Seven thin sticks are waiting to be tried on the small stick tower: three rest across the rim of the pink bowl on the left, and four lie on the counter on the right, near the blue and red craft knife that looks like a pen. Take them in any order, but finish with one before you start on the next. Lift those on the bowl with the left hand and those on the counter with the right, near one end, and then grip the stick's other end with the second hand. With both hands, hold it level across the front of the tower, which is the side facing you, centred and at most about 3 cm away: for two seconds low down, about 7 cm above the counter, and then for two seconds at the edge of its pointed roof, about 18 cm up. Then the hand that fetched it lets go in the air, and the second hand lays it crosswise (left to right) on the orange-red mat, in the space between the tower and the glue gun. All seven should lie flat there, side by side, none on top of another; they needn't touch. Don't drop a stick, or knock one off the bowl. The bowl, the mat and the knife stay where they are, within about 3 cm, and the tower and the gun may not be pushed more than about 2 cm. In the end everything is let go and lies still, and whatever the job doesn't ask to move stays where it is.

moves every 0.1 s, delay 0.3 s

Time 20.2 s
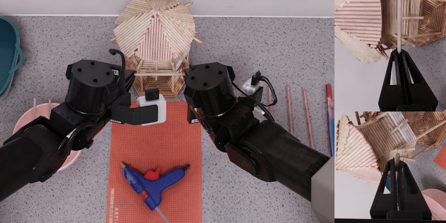C573 R513671325473562574500577436003 L488671324538560571500576435003

hold
hold
hold
R500500497 L500500498501500500514
R500500494 L500500496501500500514
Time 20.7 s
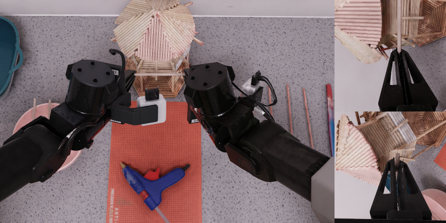C573 R513671325473562574500577436003 L488671324538560571500576435003

R501500490 L499503490500499501510
R501500486 L500500486
R500499489500501501498 L498496482499499500500
R499500493499500501498 L495492481499498500500
R500506491496500500498 L485493478496492500500
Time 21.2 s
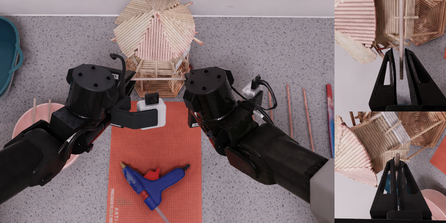C573 R514673323474563573501576435003 L488672321537560570499576435016

R501512487493501500498 L477497475492486499500
R500517478489501499498 L476501477491484499500
R500520472487501499498 L478503480491484499500
R499520469487500499498 L480506483490484499500
R499521468487500499498 L481507484490484498500
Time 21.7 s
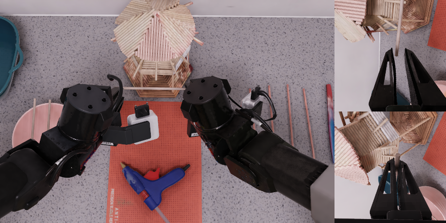C573 R514676318475567570498572430003 L481670312528565570511571430016

R500521469486500499498 L482506485492483497500
R500522470485500499498 L483506485492483497500
R500524475483501498498 L484506486492484496500
R500528479482501498498 L483506487492484495500
R499531489481501498498 L482506487492483495500
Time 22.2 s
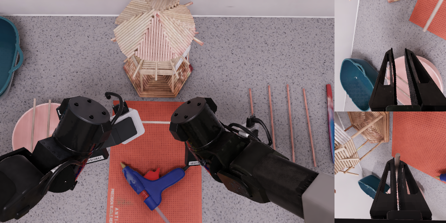C573 R513687304476582553497554416003 L471674305511576564536557426016

R500532495481501498498 L482506487493483495500
R501533502483502498498 L482506489494483495500
R501534502485502498498 L481506489494483494500
R501531502490501498498 L480507488493482494500
R501528501493501498498 L480507487494482494500
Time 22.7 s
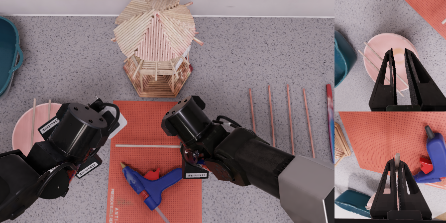C573 R513701296478594525498525403003 L464678298501584555562542434016

R501519500496501499498 L481508488495483493500
R500513501 L481508488495483493500
R500508501 L481507489496482493500
R500505500 L481508489496482493500
R501503499499500500514 L482508490497483493500
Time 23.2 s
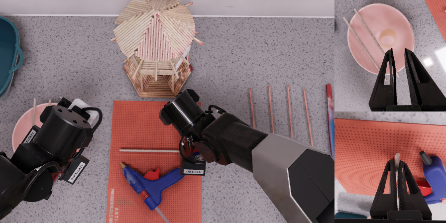C573 R513713296481597511497511401003 L456681293497589545584526453016

R501501499499500500508 L483508491498483493500
R501498500 L487508492499485493500
R500497500 L489507494499488494500
R500493500 L490507496499490496500
R500489500 L491507497500490496500
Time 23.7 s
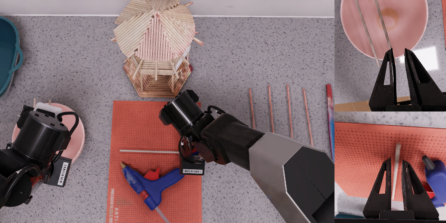C573 R513715297480597511497511401012 L448685288497592539597512479016

R499488500 L493507497500491496500
R498487501 L494507497500492497500
R499490501 L496504499501495499500
R499491501500500501510 L497505499501496499500
R499490500500500501510 L498506499500495498500
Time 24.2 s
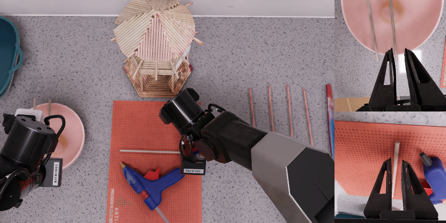C573 R513713296481598510497510401011 L445688286499593537600503495016

R499489500501500501506 L497504499500496499500
R499489499 L498502500
R500492500 L498501500
R499495500 L498501500
R499497500 L498501500
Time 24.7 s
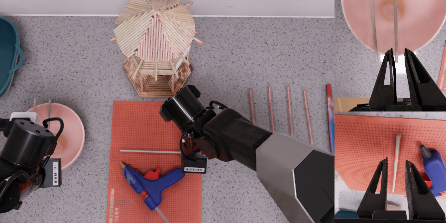C573 R514710296481598510497510401020 L445690286499593537600500502016

R499497500
R499497500
R499497500
R500498500
hold
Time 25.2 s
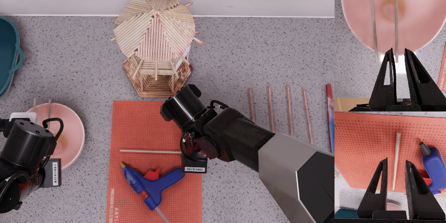C573 R513708296480597511497510401020 L444691286499593537600500502016

hold
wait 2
R500497500503500500500 L500504501
R501494500506500500500 L500508502
R501489502510499501500 L499515501
R502486504513499502500 L499520500
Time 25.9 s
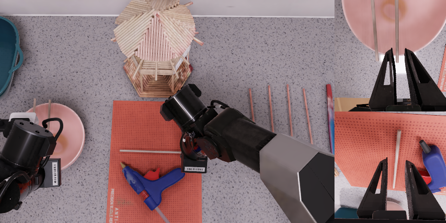C573 R513708296480597511497511401020 L444691286499593537600500502016

R502484507516499502500 L499518498
R503484509518498502500 L500514498
R502485513518498502500 L500508499
R503487516518498501500 L500506500
R503490520518498501500 L500503500499500501485
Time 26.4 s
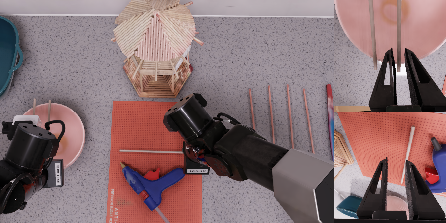C573 R514702299479593531497531405020 L444697286499593538600500503016

R503492521517498501500 L500502500499500501485
R503495520514499501500 L500502500500501500495
R504497520512499501500
R504499517510499501500 L500498499
R504501515508500500500 L500494498
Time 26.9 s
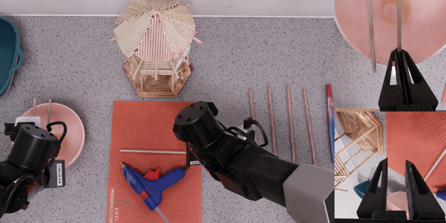C573 R514696309476578557499559419020 L444699286499593538600500503003

R503502512506500499500 L501486499499504501498
R503503511504500499500 L503480501500507500498
R503504509504500499500 L506477504501513500498
R502504509504500500500 L508479504501517502498
R502504508503500499500 L509484506502518503498
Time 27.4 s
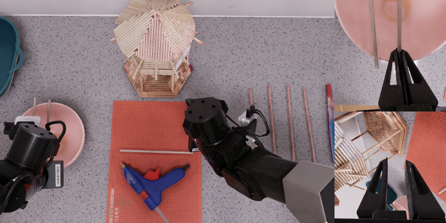C573 R515693316473568568499571429020 L444696286498593536600502500003

R503504508503500499500 L511488506502518503498
R502503508503500499500 L512492506502518504498
R502503507503500499500 L513495506501519504498
R502504504 L514497507502519504498
R502504502 L513499507502519505498
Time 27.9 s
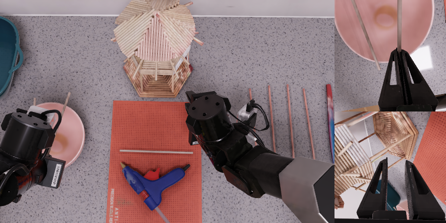C573 R515693320473563573499575434020 L447689288504592538596507472003

R502504501 L514499508503519505498
R502503500 L515499510503518504498
R502503500 L516500511504518504498
R502503501 L515501511505518504498
R502502501 L515502512505519504498
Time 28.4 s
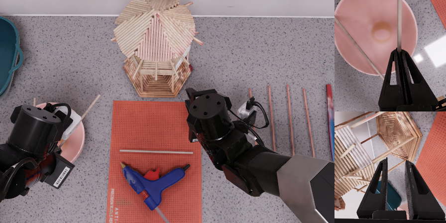C573 R515693321473562574499577436020 L452688291508592539580517443003

L515502512505519504498
L516503514505518504498
L516503515506518504498
L516504516507518503498
L516504517507517503498
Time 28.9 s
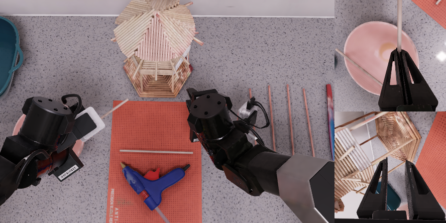C573 R516694322473562574499577436020 L458688297514589542556528422003

L516506519508517503498
L517507521508517502498
L518509522509516502498
L518510524510515502498
L518512525511513502498
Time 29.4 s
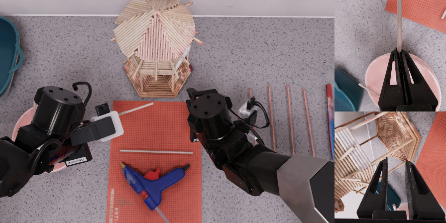C573 R516694322474562574499577436020 L466690305523585548528541413003

L518513525511511502498
L517512521509508501498
L515512517508506500498
L514509514508505500498
L512508511507504501498
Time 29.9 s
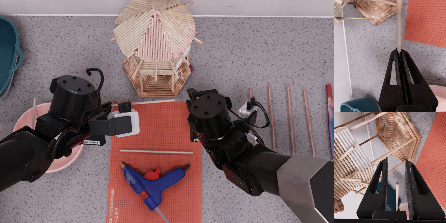C573 R516694322474562574499577436020 L475694317532576556506558418003

L511507508506503501498
L511506506505503500498
L510505505505502500498
L508505504505502500498
L507503501503502501498
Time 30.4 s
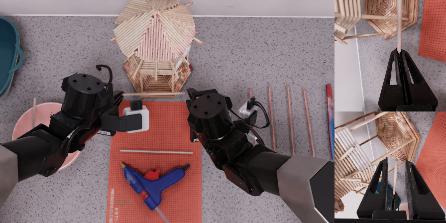C573 R516694322474562574499577436020 L480698323536569563502567426003

L506503501503501501498
L508502502505501500498
L509504502506502500498
L509505501506502501498
L506504500503501501498
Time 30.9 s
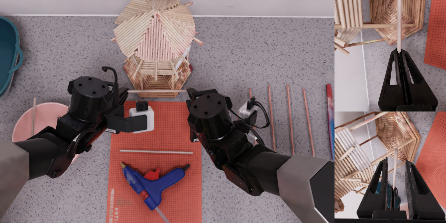C573 R516694322474562574499577436020 L482699325537565567501572430003

L504502499
L503500499
L503500499
L503500499
L503500499
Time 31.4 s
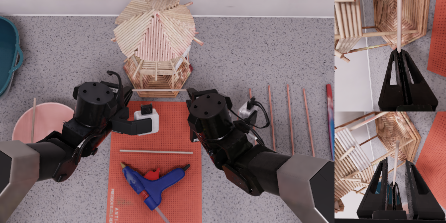C573 R516694322474562574499577436020 L485700327537560571500576435003

L502500499
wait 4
R498504502
R497508505
R496511507
R496510508
R496507507
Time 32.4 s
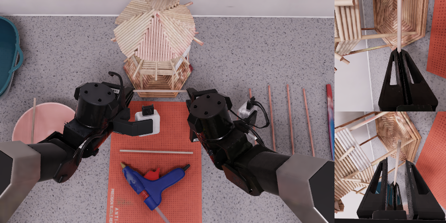C573 R516695322474562574499577436020 L485700326538560571500576435003

R496505507
R497503505
R497503505
R497504505
R497504506
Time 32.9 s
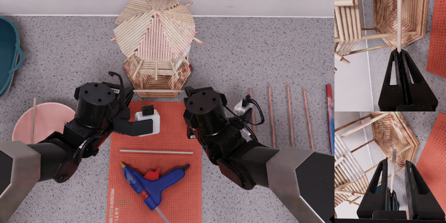C573 R515699325474562574500576435020 L485700326538560571500576435003

R497504506
R497502505500499501480
R498501503500499501480
R499500502500500501491
hold
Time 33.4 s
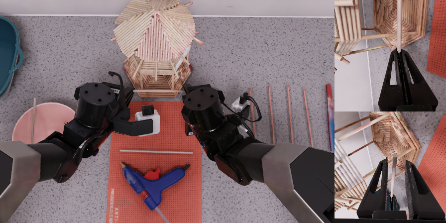C573 R514700327474562574500576435015 L485700326538560571500576435003

hold
hold
hold
hold
hold
hold
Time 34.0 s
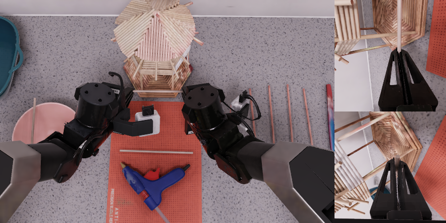C573 R514700327473562574499576435003 L485700326537560571500576435003

hold
hold
hold
hold
hold
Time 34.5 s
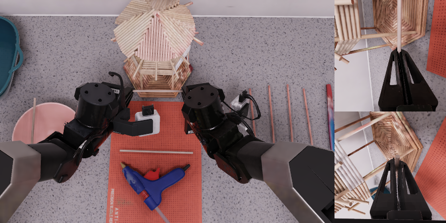C573 R514700327473562574499576435003 L485700326537560571500576435003

hold
hold
hold
hold
hold
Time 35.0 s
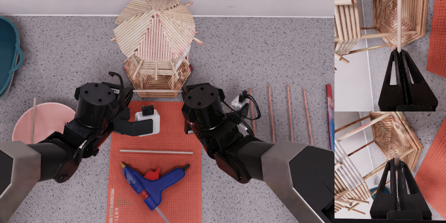C573 R514700327473562574499576436003 L485700326537560571500576435003

hold
hold
hold
hold
hold
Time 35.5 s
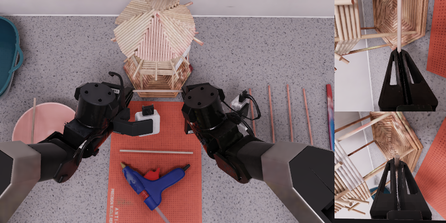C573 R514700327473562574499576436003 L485700326537560571500576435003

hold
R500496493 L500496494
R500491486 L500491487
R501479481 L501479480
R501466479 L502467478
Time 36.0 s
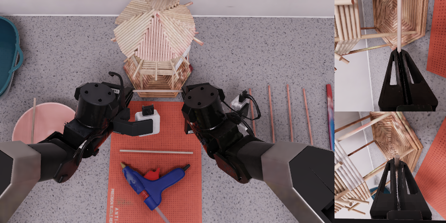C573 R514700327473562574499576435003 L485700326537560571500576435003

R501454485 L503455484
R501448492 L503448491
R501448505 L502449504
R500453512 L501453511
R500466514 L500467514
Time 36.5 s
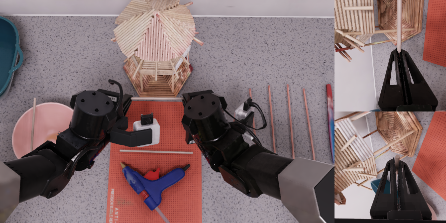C573 R514689320473563573499575434003 L485688319537561570499575434003

R499476513 L501477513
R499487508 L501489507
R499494504 L501496503
L501501500
hold
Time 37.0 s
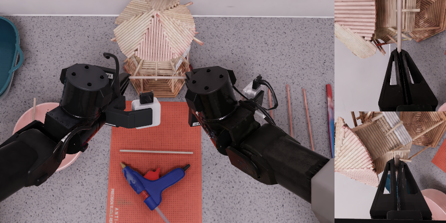C573 R514672324473562574499577436003 L485672323537560571500577436003

hold
hold
hold
hold
hold
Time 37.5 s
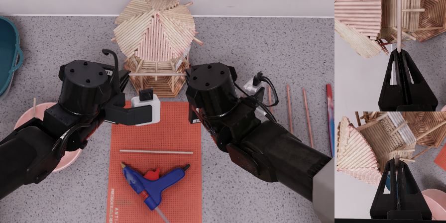C573 R514671325473562574499577436003 L485671324537560571500577436003

hold
hold
hold
hold
hold
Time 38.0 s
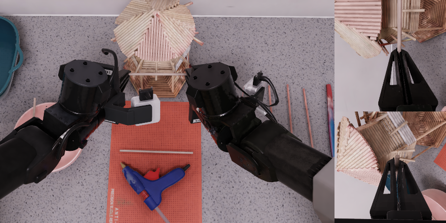C573 R514671325473562574499577436003 L485671324537560571500577436003

hold
hold
hold
hold
hold
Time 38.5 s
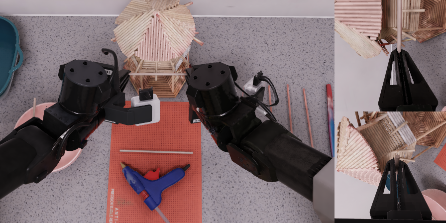C573 R514671325473562574499577436003 L485671324537560571500577436003

hold
hold
hold
hold
hold
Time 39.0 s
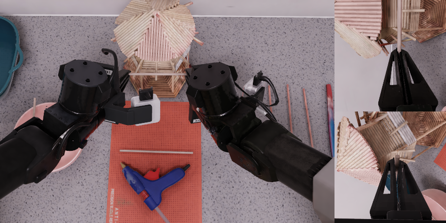C573 R514671325473562574499577436003 L485671324537560571500577436003

R500500497 L500500498500500500514
R500500495 L500500495500500500514
R501501490 L499500490500500500510
R501502486 L500501486
R501501489 L498494483500499499500
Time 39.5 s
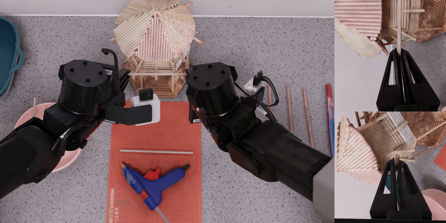C573 R514672325473562574499576436003 L485671323537560571500577436011

R501502493499500499498 L495491481500497500500
R502508492495501499498 L485491479497492500500
R502513488492502499498 L478494477493488499500
R501518481490502499498 L475499479492485499500
R499521476488501499498 L476501482492485499500
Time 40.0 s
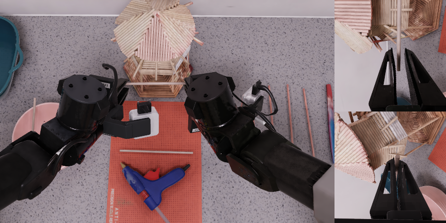C573 R514673320473563572500575434003 L484671317535561571502575434016

R499523473486501498498 L478505484491485498500
R501525472485501497498 L479505485491484498500
R500526473484501497498 L479505487492484498500
R500525475484501498498 L480504488492485497500
R500527481483501497498 L480504488492484496500
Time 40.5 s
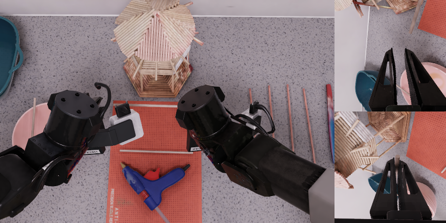C573 R514682311476577560497561421003 L472673308519571568523564426016

R500528486482501497498 L480504489493483496500
R500530494482501497498 L480504490493483496500
R502532499482502497498 L479504490493484495500
R502533502485502497498 L479504491494484495500
R502534502487502497498 L479504490494483494500
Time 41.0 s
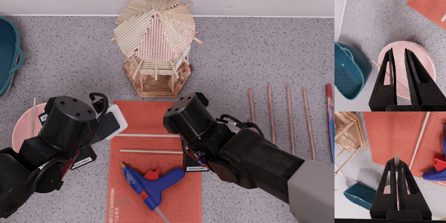C573 R513695300477591534498535406003 L464676302506580559548550428016

R502530501490501497498 L480506490494483494500
R503527501493501498498 L479506490495483494500
R502520501496501499498 L479506490495483494500
R502515501 L479505489495483493500
R501509500 L480505490496483493500
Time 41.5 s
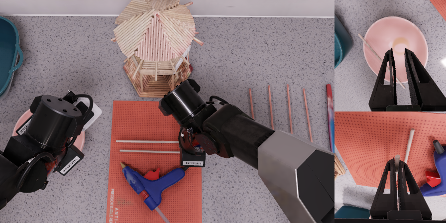C573 R513709300480597514497513401003 L455679298499586550572536441016

R501506500 L480506490496483493500
R502504499500500499514 L480507490496484493500
R502503499500500499508 L480507490497483493500
R502500499 L482506492498484493500
R502498499 L485506493499486494500
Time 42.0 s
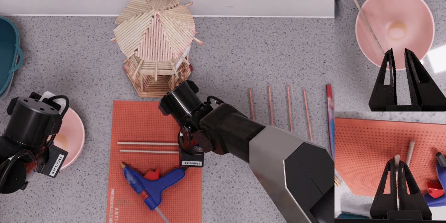C573 R513714300481597511497511401004 L446683294497591542590520462016

R502494500 L487505495500487495500
R501491500 L489506495500489495500
R501489500 L491505497500490496500
R501489501 L492505497500491497500
R501492501 L495503498501495498500
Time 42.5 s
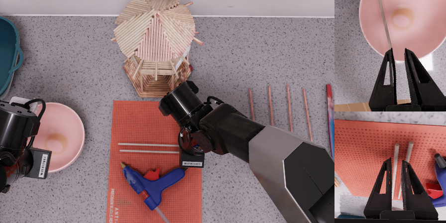C573 R513714300481598511497510401011 L440686291498593537598509484016

R501493500500500500510 L495503498501495498500
R501492499500500500510 L495504499501494497500
R500490500501500500506 L496505499500494498500
R500490500 L497506499500494498500
R500493500 L498504500501496499500
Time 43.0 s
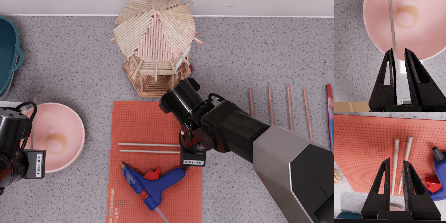C573 R513711300482598510497510401014 L438689290498593537600504495016

R500496500 L498502499
R501498500 L498500499
R501498499
R501498499
hold
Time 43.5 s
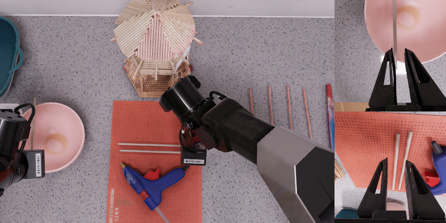C573 R513708300481598511497510401020 L437691289499593537600500502016

hold
hold
hold
hold
R501497500502500500500 L499504502
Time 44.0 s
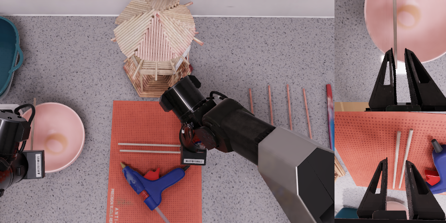C573 R513707300481597511497511401020 L437691289499593537600500502016

R501494501506500500500 L499509503
R501489503511499501500 L498516502
R501485504514499502500 L498521500
R502483507517498503500 L499519499
R501483510519498503500 L499515499
R502485514519498503500 L499510499
R502486516519497502500 L499507499
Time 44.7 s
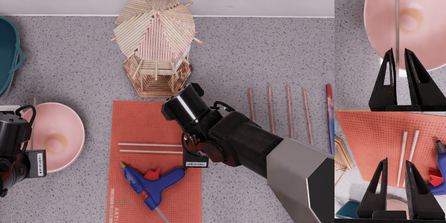C573 R514703302481595526497526403020 L436696290499592539600500503016

R503489519519498502500 L500504499499500500485
R503492520518498502500 L500503500499500500485
R503495518514499502500 L500502500499500501495
R503497516511500501500 L500502500
R503498515509499501500 L501499499
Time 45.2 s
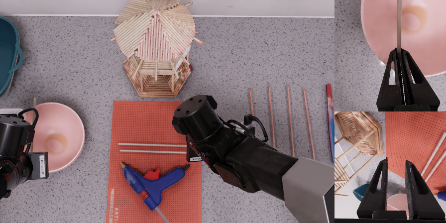C573 R515696310477580555499556417020 L436699290499592538600500503005

R502500513507499501500 L501495499
R503501511506500500500 L501487500499504500498
R502502510505499500500 L503481501500507500498
R502503509504499500500 L506478504501513501498
R502503509504500500500 L509479504501517502498
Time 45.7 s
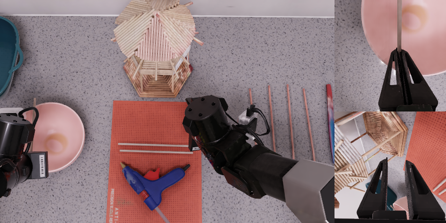C573 R515693317474568568499570429020 L436698290498593537600501502003

R501503509504500500500 L511484505501518503498
R501504508504499499500 L513488505502518504498
R502504506 L515492505502519505498
R502503502 L517495505501519505498
R502502501 L517497506501519505498
